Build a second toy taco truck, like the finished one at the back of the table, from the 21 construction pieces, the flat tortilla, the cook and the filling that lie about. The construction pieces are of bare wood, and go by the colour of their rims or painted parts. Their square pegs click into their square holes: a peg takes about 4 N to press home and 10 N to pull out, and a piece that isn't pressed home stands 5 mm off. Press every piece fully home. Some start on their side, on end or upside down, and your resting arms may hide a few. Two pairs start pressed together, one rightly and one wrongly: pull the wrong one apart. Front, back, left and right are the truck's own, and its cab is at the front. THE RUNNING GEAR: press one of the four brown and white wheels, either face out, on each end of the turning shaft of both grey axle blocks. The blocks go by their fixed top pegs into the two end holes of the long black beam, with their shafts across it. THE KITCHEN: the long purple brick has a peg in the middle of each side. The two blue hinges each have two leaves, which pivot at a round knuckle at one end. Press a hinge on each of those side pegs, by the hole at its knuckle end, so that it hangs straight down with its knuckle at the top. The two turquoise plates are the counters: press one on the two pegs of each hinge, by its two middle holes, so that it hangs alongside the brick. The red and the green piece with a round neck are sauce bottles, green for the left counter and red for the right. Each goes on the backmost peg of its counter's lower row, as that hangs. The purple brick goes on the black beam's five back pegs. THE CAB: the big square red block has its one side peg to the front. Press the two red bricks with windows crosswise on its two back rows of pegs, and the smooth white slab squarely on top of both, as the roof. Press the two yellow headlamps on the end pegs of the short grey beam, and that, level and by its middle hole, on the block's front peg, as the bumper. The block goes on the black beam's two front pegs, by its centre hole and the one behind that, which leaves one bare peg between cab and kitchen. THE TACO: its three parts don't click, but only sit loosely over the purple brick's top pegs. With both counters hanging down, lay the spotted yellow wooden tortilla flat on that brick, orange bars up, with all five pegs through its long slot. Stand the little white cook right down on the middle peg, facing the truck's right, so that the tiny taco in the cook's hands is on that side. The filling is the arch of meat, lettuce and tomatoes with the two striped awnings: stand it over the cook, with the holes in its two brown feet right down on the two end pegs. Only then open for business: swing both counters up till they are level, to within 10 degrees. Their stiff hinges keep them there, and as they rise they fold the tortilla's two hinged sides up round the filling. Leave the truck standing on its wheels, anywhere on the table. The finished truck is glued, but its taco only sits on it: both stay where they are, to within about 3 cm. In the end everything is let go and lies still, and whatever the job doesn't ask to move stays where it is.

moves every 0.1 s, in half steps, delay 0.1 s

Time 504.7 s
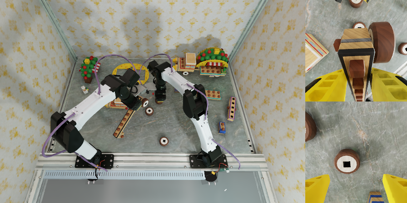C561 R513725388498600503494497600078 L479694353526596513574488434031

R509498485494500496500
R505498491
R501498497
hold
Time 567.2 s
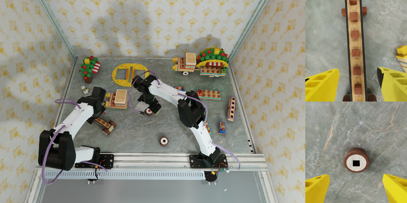C561 R498725364501600499426501567078 L419719351466591525556499583056

L497500499
hold
hold
hold
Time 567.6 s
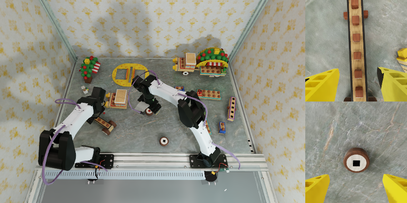C561 R498725364501600499426501567078 L418719351464590525555499583056

hold
R498518501500502500500 L493518505
R498534501500504500500 L487532510500500500500
R496542502 L482540514
R489538509504506505500 L486534519
R482534514507506506500 L491524521
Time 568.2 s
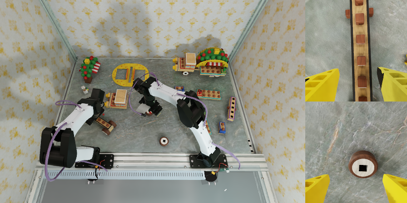C561 R500729362504600497426505567078 L415724351463590523554501584056

R483530516508504508500 L493520520
R482530514505502507500 L496518517
R484530513505502507500 L497518514
R482526514505502507500 L499516513
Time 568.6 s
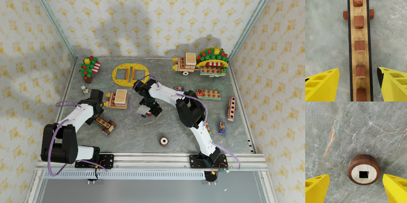C561 R500732362503600497427504568078 L414727353462590524554501584056

R486530513504502505500 L498516512
R486530513 L498518512
R486528513 L499512509
R488524512 L503508507
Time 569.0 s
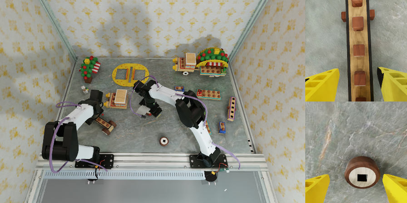C561 R499733363502600498427503568078 L412729354462589524555501584056

R488522512 L505504507
R489522509 L506504504
R491522508 L505504502
R491524508 L505504502
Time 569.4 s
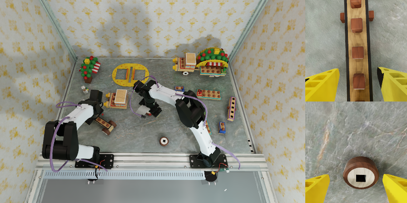C561 R499734363502600499427502568078 L412729354462589525555500584056

R492522508 L505504502
R495522504 L505504502
R498518501 L504502500
R500514500
